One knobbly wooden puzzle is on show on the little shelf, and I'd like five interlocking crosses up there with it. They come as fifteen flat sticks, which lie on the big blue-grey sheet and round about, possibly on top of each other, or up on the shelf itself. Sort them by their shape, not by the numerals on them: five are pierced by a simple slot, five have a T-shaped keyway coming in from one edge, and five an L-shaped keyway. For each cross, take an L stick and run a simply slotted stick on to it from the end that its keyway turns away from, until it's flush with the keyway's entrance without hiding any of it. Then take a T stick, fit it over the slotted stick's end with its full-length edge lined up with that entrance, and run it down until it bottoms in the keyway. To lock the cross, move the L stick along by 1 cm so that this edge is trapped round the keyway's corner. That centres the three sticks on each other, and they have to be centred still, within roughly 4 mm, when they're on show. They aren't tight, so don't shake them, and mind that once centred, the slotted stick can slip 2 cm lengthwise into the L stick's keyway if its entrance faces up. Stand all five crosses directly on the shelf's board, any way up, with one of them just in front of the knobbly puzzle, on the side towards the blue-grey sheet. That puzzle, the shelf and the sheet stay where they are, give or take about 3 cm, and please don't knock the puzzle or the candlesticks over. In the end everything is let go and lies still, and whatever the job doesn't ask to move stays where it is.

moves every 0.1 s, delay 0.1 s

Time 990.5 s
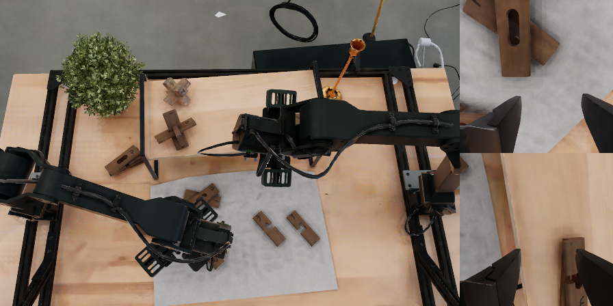C569 R519681333479590539501460592042 L475716282498600500428499430045

R511501505496494495500 L507501500
R510501504496494496500 L506501500
R512502505495493495500 L506501500500501500500
R513502506493492494500 L507501500
R511501505494494495500 L506501500
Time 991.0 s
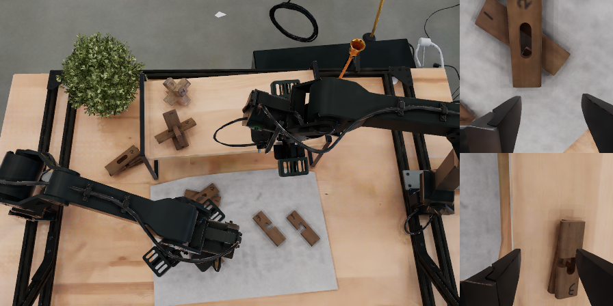C569 R525681336484595529486469594042 L478717282498600500428499431045

R511500504494496497500 L505501500
R512500505493498498500 L504501500
R512501506493498498500 L504500500
R511501505493498498500 L504500500
R509501503494499498500 L503500500
